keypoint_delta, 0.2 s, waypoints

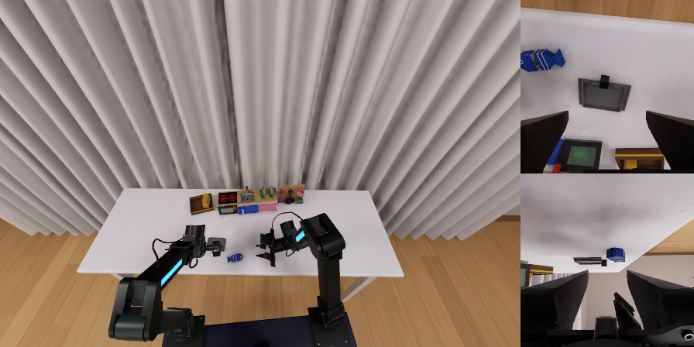R -11 965 403, -84 54 1, -2 -2 -100, 42. L -240 908 381, 8 92 39, -99 10 -5, 82. Camera 1016, 0 73 68, 100 0 0

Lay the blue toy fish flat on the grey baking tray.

R531490495510504522496503514 L516508505489503486498506493
